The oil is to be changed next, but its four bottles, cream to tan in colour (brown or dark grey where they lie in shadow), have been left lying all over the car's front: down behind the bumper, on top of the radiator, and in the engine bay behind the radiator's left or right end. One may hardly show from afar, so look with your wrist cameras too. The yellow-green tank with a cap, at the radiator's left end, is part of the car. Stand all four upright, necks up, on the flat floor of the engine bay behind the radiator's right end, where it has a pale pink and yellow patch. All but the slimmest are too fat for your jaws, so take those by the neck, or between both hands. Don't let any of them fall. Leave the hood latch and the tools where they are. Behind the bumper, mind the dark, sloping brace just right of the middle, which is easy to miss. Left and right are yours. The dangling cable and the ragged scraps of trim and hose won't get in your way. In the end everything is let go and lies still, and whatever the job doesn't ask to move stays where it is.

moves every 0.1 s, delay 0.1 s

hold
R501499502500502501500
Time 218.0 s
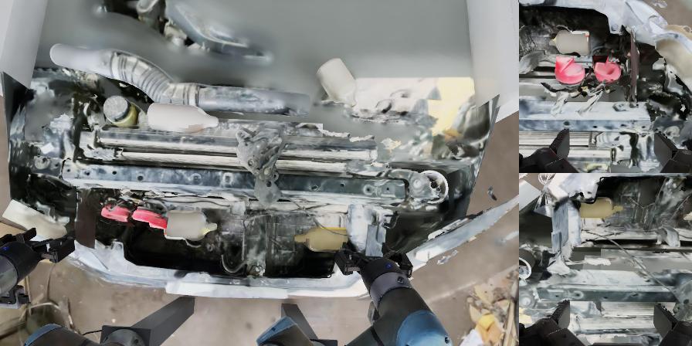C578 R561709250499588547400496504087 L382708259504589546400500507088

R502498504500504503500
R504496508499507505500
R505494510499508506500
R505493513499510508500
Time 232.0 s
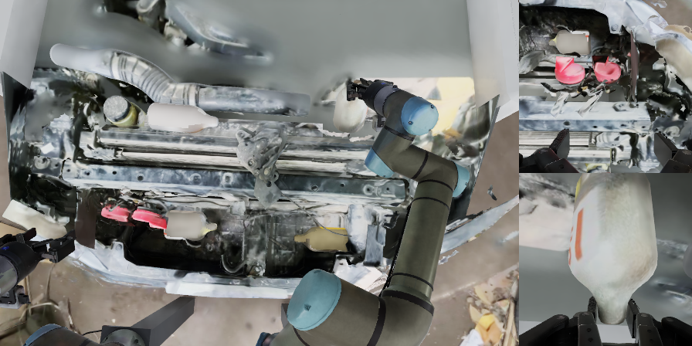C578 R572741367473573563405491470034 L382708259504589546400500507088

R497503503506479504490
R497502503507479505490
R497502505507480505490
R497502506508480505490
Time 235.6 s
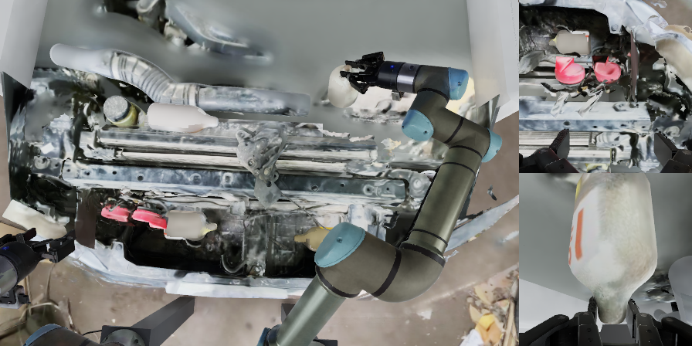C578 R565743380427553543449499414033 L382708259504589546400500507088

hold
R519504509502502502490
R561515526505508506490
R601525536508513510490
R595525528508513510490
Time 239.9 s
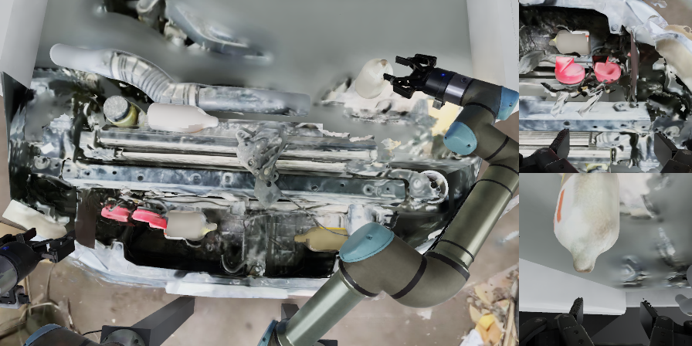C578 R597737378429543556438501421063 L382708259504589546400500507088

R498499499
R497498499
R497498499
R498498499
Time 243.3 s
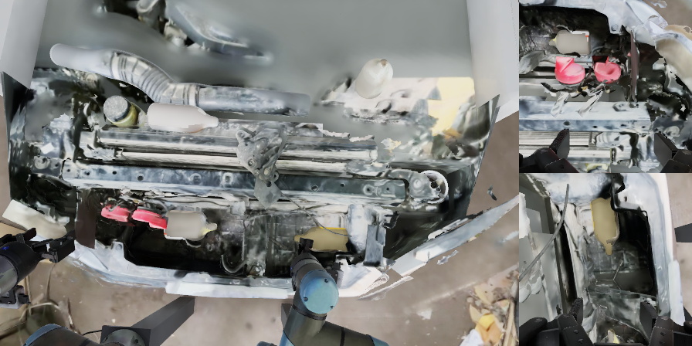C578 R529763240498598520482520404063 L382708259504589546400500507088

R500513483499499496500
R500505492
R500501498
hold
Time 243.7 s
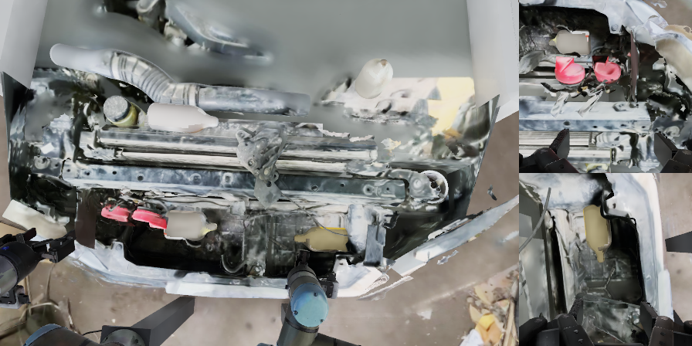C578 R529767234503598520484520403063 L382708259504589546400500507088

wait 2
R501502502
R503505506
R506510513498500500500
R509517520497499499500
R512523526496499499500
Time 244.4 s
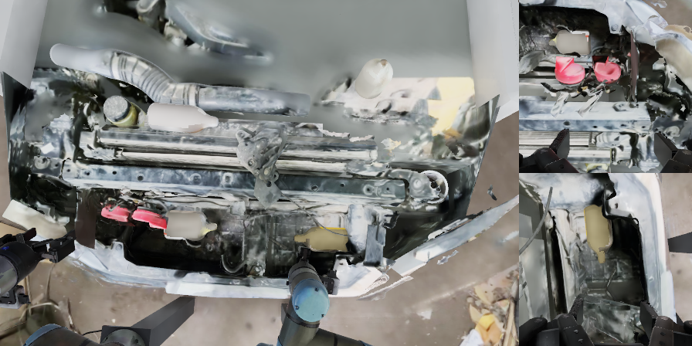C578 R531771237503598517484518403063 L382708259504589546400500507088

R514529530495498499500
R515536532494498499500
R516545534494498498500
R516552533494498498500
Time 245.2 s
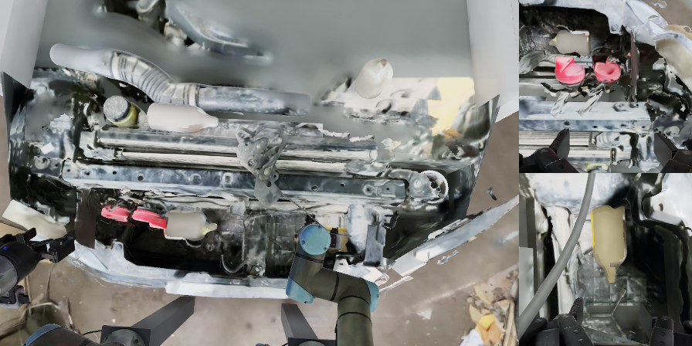C578 R541806259507600503489503401063 L382708259504589546400500507088

R509574511493497499500
R507572505493498499500
R505568500494498499500
R504563496495498498500
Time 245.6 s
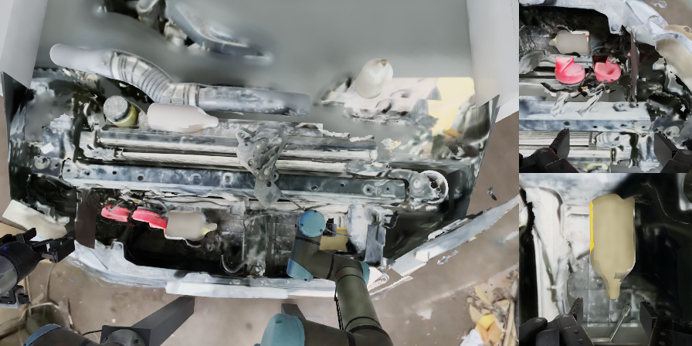C578 R544832261508600494492495400063 L382708259504589546400500507088

R502555494496498499500
R501546493496498499500
R500534493497499500500
R501521495
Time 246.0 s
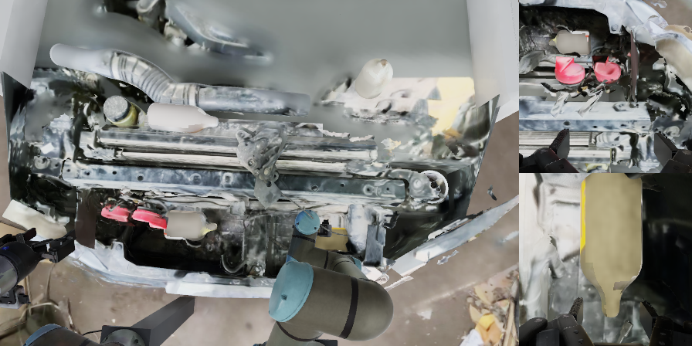C578 R544849259509599490494491401063 L382708259504589546400500507088

R501509498
R501503500
hold
hold
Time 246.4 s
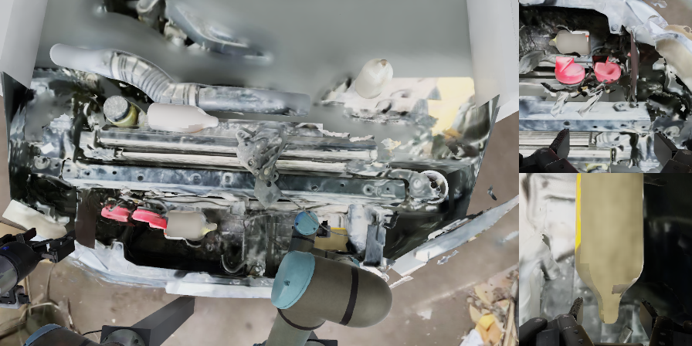C578 R545852258510599489494490401063 L382708259504589546400500507088

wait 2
R498511500499499495500
R492533499497498484500
R485551497498496474500
R485547496500496476500
R492525497501498487500
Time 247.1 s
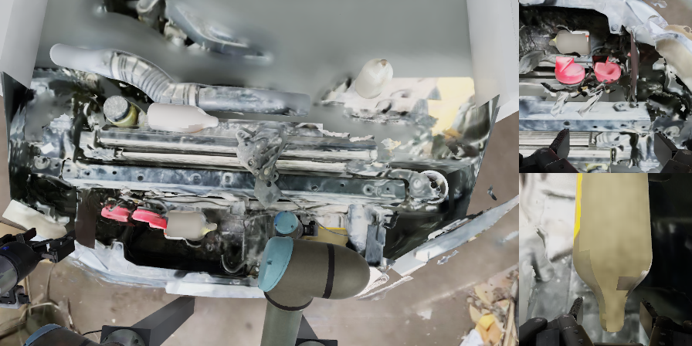C578 R542864258530595488495489401063 L382708259504589546400500507088

R498507499500500497500
hold
hold
hold
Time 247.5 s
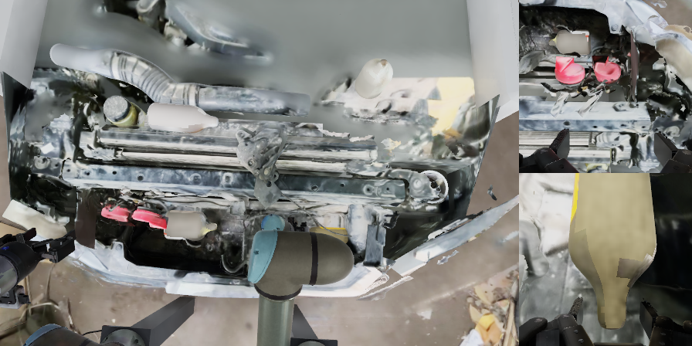C578 R540869257536592488495489401063 L382708259504589546400500507088

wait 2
R500499501
R500498502
R500499501501499500460
R500499501501499500460
R500500499500500500460
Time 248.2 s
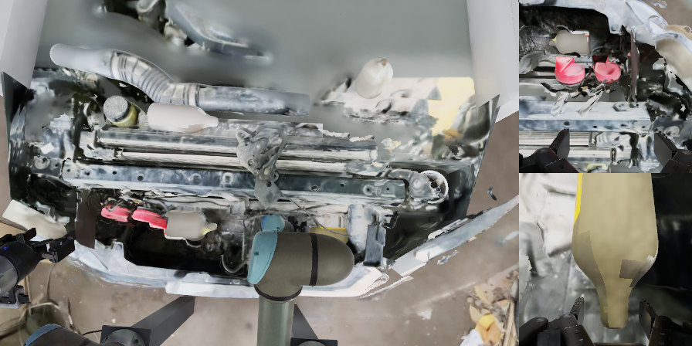C578 R540868258536592489496490401053 L382708259504589546400500507088

R500501499499500500460
R500501499500500500466
R500501500500500500466
R500501499500501500466
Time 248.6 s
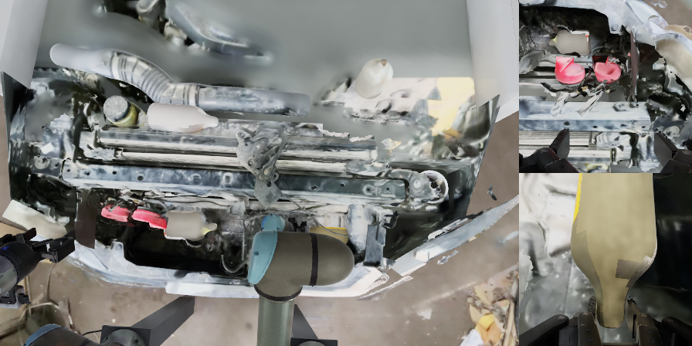C578 R540868258537593490496490401034 L382708259504589546400500507088

R499501499
hold
hold
hold
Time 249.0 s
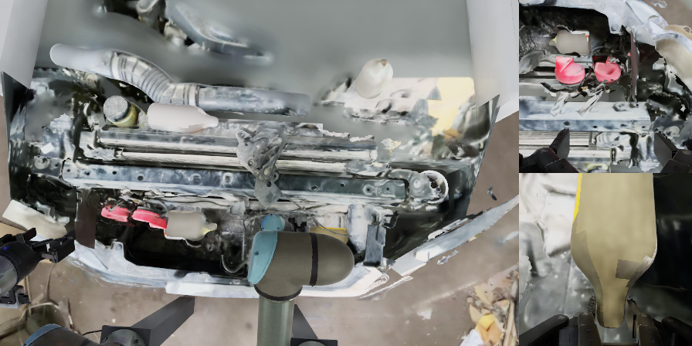C578 R540868258536592489495490401034 L382708259504589546400500507088

R497490500501500504490
R494479501502500507490
R491467502504501512490
R489464503505502514490
R488461502506503518490
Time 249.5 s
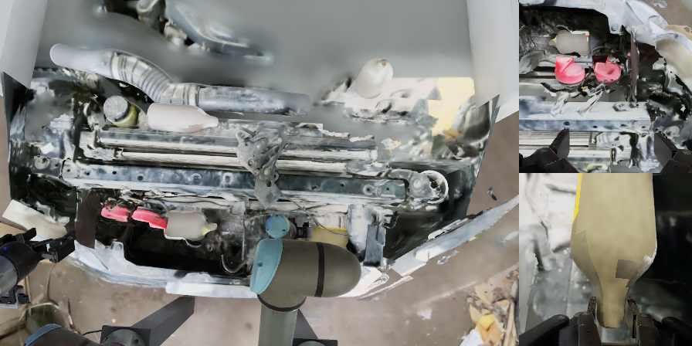C578 R537861258527596491496492400034 L382708259504589546400500507088

R488460501506503519490
R488462500506503520490
R488464500506503520490
R488467500506504520490
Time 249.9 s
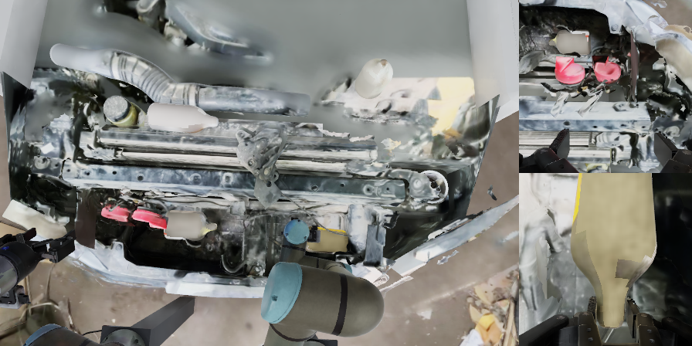C578 R532846258499600499493499400034 L382708259504589546400500507088

R488468500506504520490
R489471501505504520490
R490473503505504521490
R491477504504504520490
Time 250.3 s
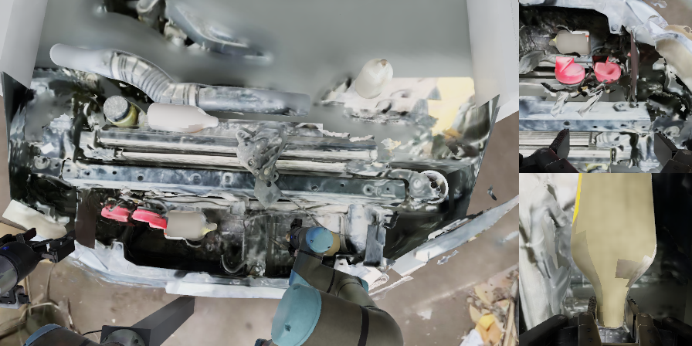C578 R528835258473596506487503401034 L382708259504589546400500507088

R492480505504504519490
R493484505503504517490
R494487505503504515490
R495488504502503512490
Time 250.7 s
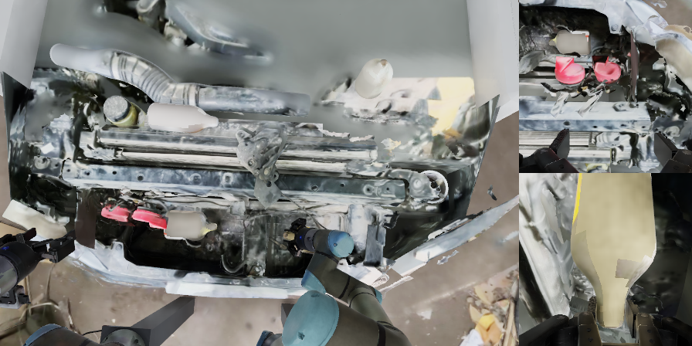C578 R525829259453587512481503402034 L382708259504589546400500507088

R496488503502502510490
R497486503501502509490
R497486504502503508490
R497478506502503507490
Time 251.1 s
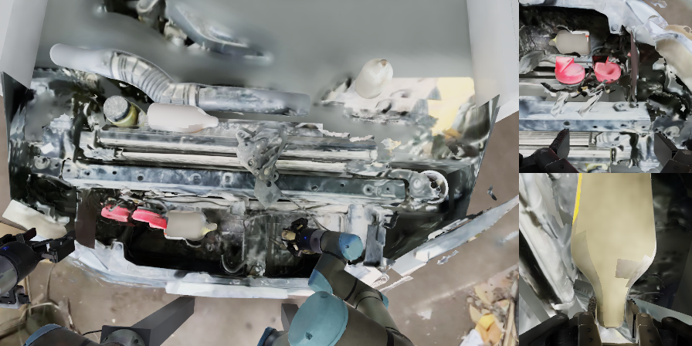C578 R523824260443581514478502402034 L382708259504589546400500507088

R496471506502504508490
R497458507501505508490
R499451507501506508490
R506443508500507506490
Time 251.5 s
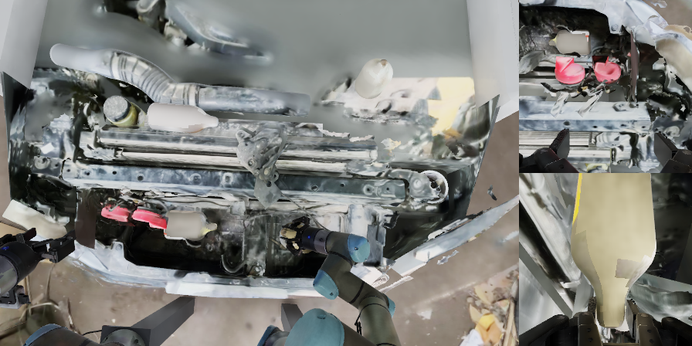C578 R521811262436574519472501404034 L382708259504589546400500507088

R512440508500508506490
R519438508500509505490
R521439507500510505490
R523440505499510503490
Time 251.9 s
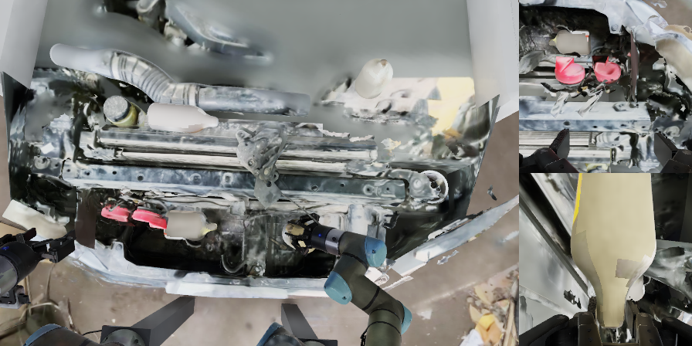C578 R526793264433570525464498407034 L382708259504589546400500507088

R524440504499511503490
R525440503499511502490
R525440503500512502490
R525441502500513501490
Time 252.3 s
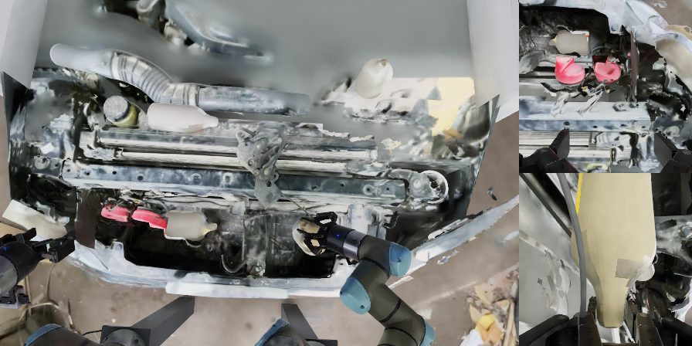C578 R535768265435568534450495414034 L382708259504589546400500507088

R526441501500514501490
R526441501500515501490
R526440501501515501490
R525440501501517500490
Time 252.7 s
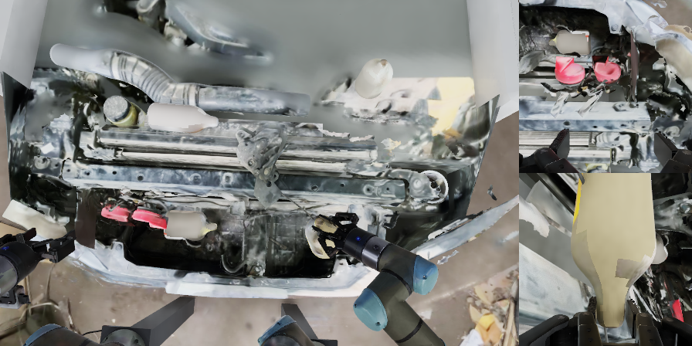C578 R544747266441567545435494424034 L382708259504589546400500507088

R525440501501517500490
R524440501502519500490
R525440501503519500490
R525440500503521499490
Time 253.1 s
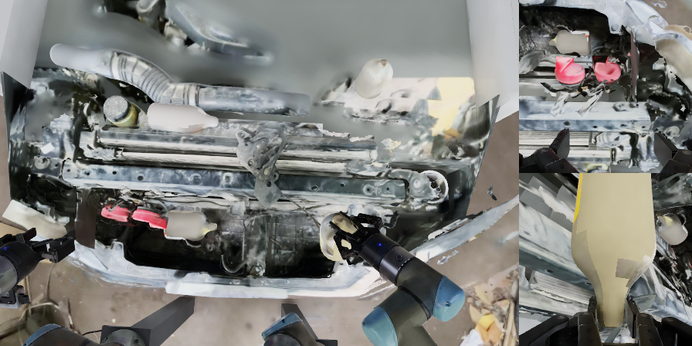C578 R553726266453566559419496441033 L382708259504589546400500507088

R525441500503521499490
R525442501505521499490
R525443502506521500490
R525447505507520500490
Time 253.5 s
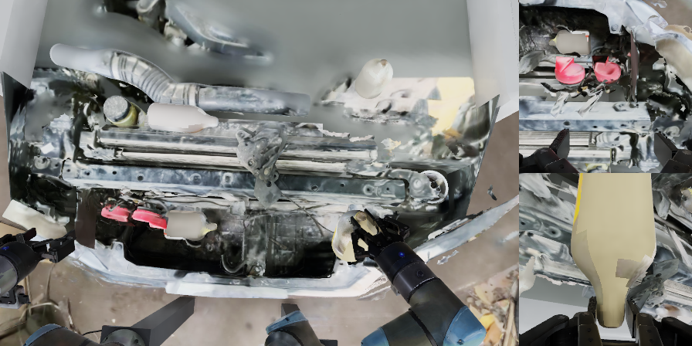C578 R562705266471562573407499464033 L382708259504589546400500507088

R525451506507519501490
R524459508508516501490
R522463508509514501490
R513478505506508500490
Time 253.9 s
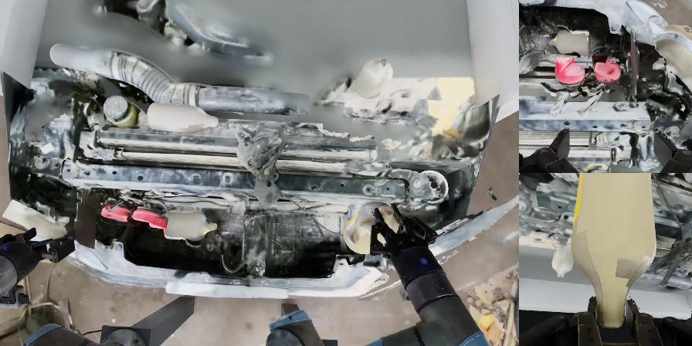C578 R570691269485556582402500483033 L382708259504589546400500507088

R505491502502503500490
hold
hold
hold
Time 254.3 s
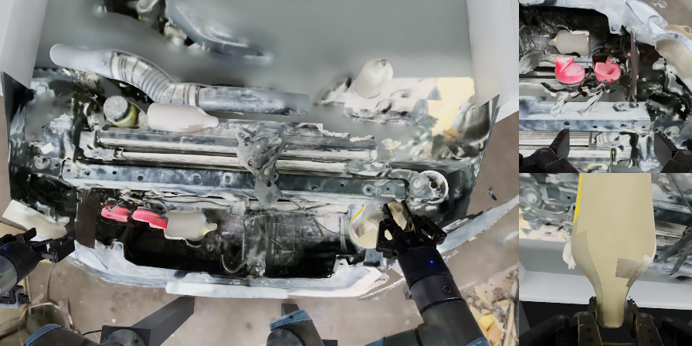C578 R573688270489553584401500487033 L382708259504589546400500507088

hold
R502497501
R507493505
R516488512
R525482521501499500490
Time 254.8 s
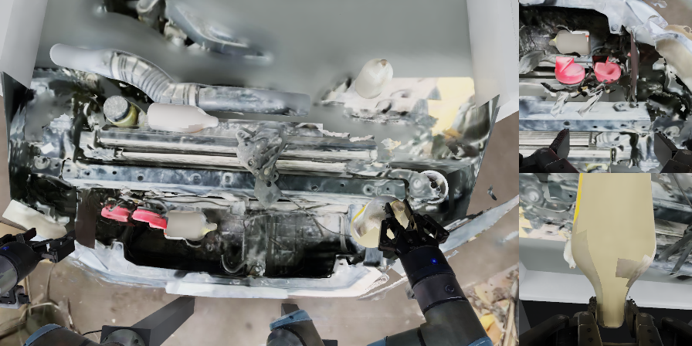C578 R574686271489553584401500487033 L382708259504589546400500507088

R534478529
R541476537501498500490
R548478545501498500490
R554481553501497499490
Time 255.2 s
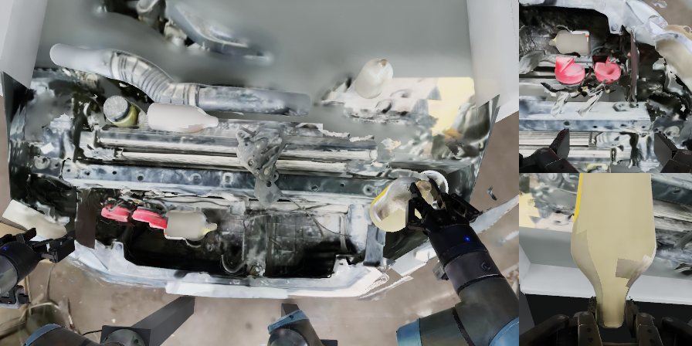C578 R589677284488552584401501485033 L382708259504589546400500507088

R558487561501497499490
R561494569501497499490
R562504577502497500490
R561514582502497500490
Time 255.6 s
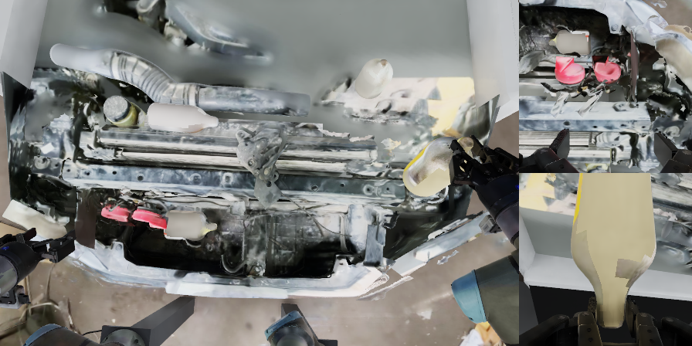C578 R608674305485551585402502482033 L382708259504589546400500507088

R557525586502497500490
R551535588502497500490
R545545589502497500490
R538554588502497501490
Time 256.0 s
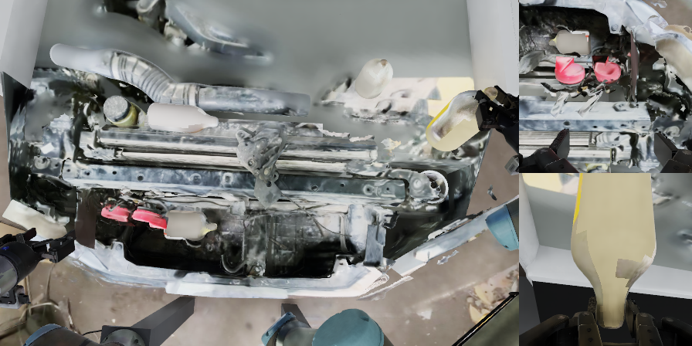C578 R631685340482548586403503478034 L382708259504589546400500507088

R530561584502497501490
R522566578502497501490
R514568570502497500490
R508568562501497500490
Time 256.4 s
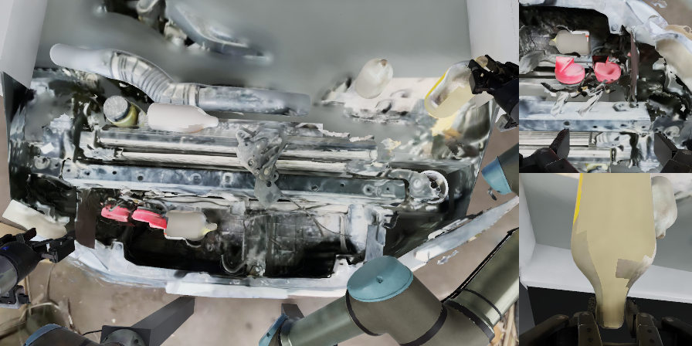C578 R640708369478546586404503474034 L382708259504589546400500507088

R502564554501498500490
R499557545501498500490
R497548535
R497536524501499501490
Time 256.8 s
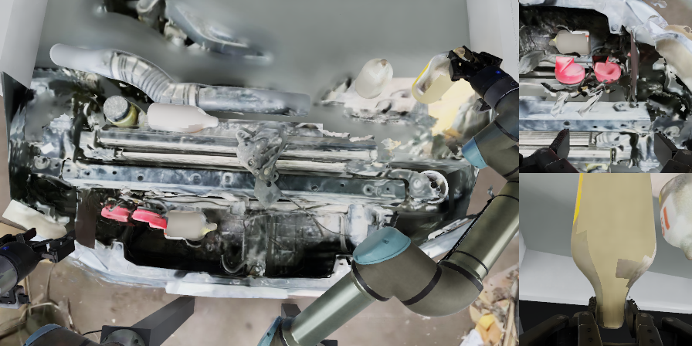C578 R640729386476545586404503471034 L382708259504589546400500507088

R497523514
R498510506
R499503502
hold
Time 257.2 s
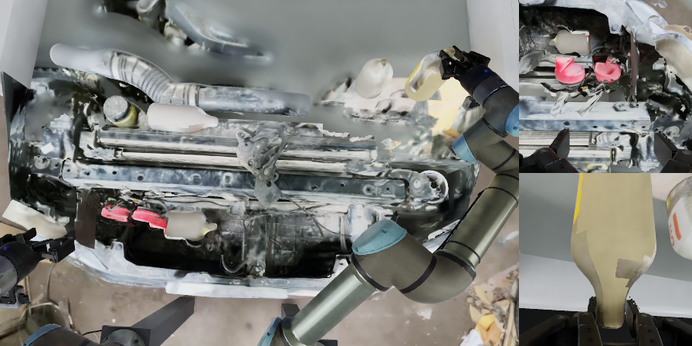C578 R639735390475544586404503471034 L382708259504589546400500507088

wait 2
R500505500
R500509500499500499490
R500510500
R500509500
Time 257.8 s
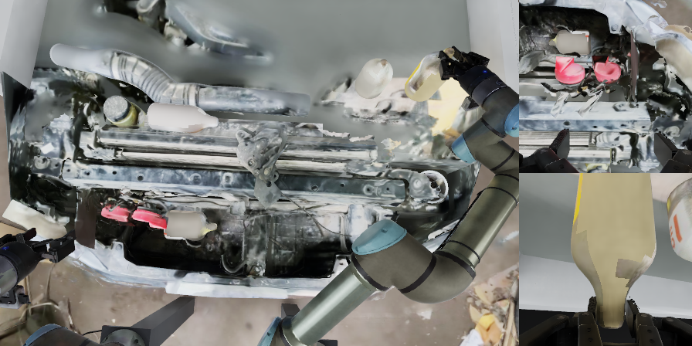C578 R639736390475545586404503471034 L382708259504589546400500507088

R500506500500500500530
R500504500500500500530
R500503500500500500530
R500503500499500500521
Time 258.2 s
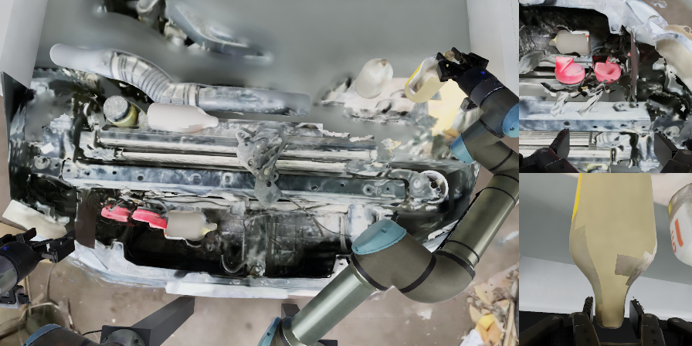C578 R639737390476545586404503471054 L382708259504589546400500507088

R500503500500500500509
hold
R503492491
R506485481
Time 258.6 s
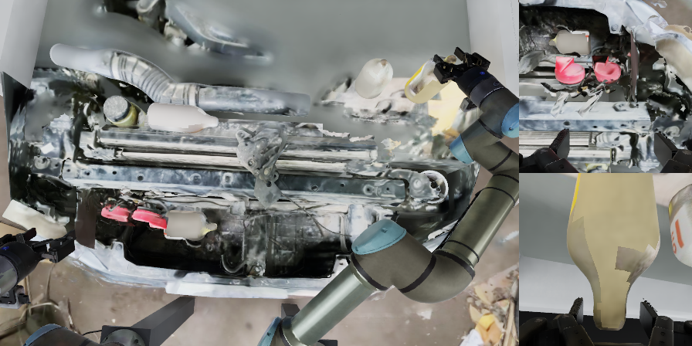C578 R639738390476545586404504471063 L382708259504589546400500507088

R507472469499500501500
R506464465499500502500
R491462467496501506500
R477464473493503510500
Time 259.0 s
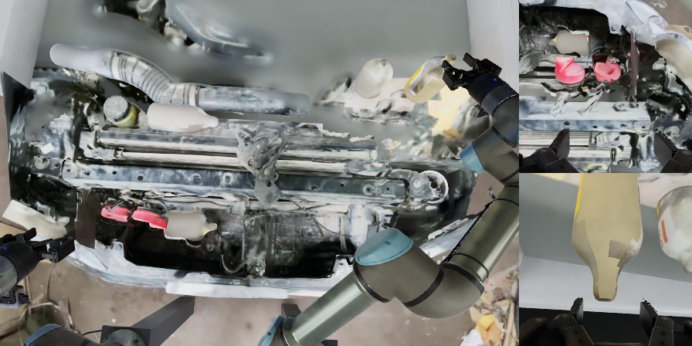C578 R641729379475546585404501471063 L382708259504589546400500507088

R476476484493503509500
R485486493496502505500
R494494499499501502500
R494494499
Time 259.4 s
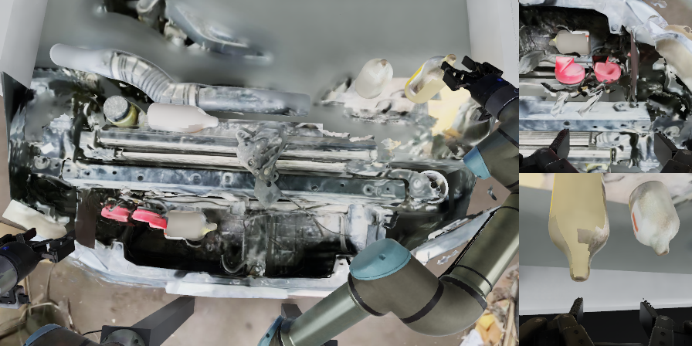C578 R635722374473549583404490474063 L382708259504589546400500507088

R495495499499501502500
R495495499
R495495499
R496494499499500501500
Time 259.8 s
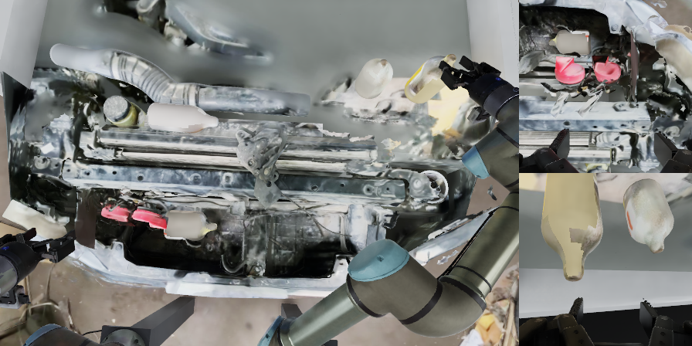C578 R633721374472549582404487475063 L382708259504589546400500507088

R496495499
R496495499
R496496499
R497496499500501500500
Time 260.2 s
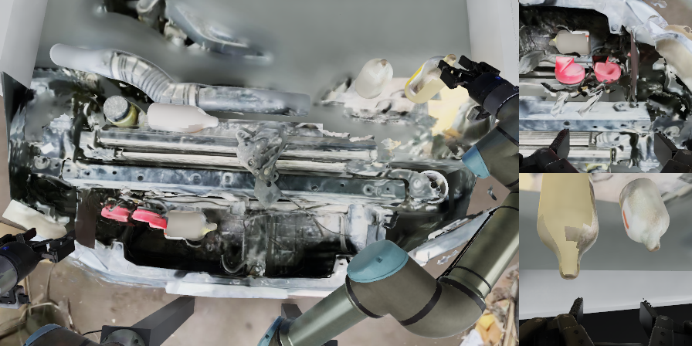C578 R632720374472550582404486475063 L382708259504589546400500507088

R497496499499501501500
R497496499
R497496499
R497495500
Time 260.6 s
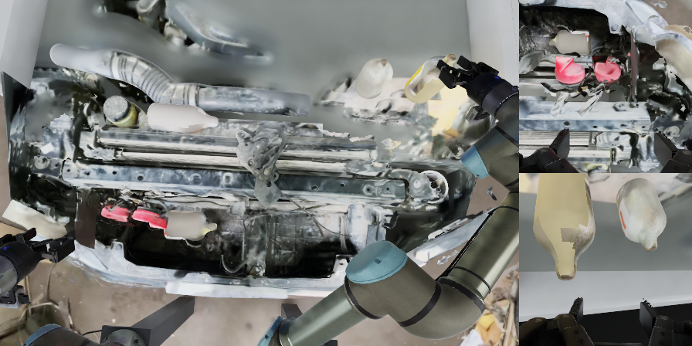C578 R631720373472551581404484476063 L382708259504589546400500507088

R497495500500500501500
R497496499
R497496499
R497496499499500500500
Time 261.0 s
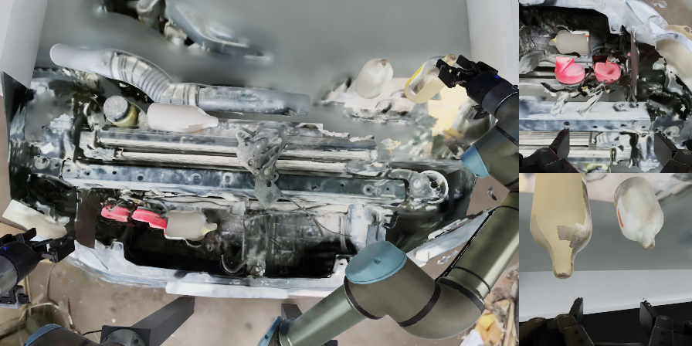C578 R630719373471551581404483476063 L382708259504589546400500507088

R498496499
R499496499
R500496499
R500497500
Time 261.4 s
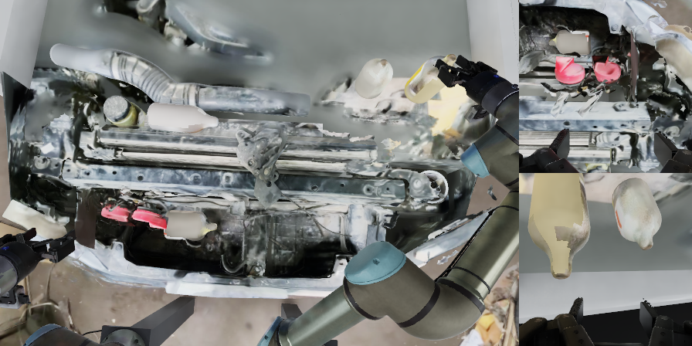C578 R629719373471551581404483477063 L382708259504589546400500507088

R500497500
R500497500
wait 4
R493499500500500501500
R474496499498500504500
R444492498495500509500
